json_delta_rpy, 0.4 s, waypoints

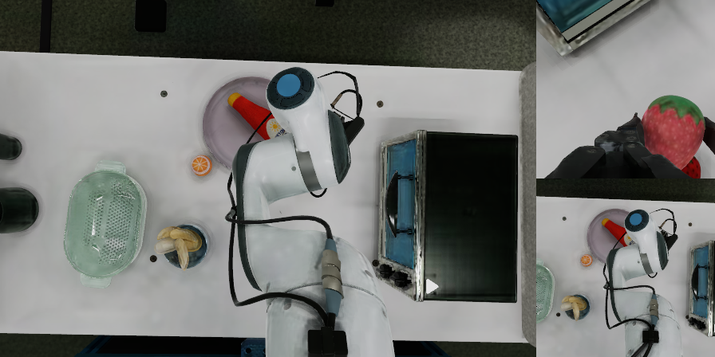R 598 -143 108, -16 -34 -93, -82 57 -7, 46. Camera 504 28 935, 4 -2 -100, 2 -100 3

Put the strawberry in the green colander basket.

{"arm": {"position": {"x": -43.8, "y": 168.4, "z": 18.5}, "rotation": {"roll": 8.1, "pitch": -1.2, "yaw": 14.4}, "grip": 0.07}}
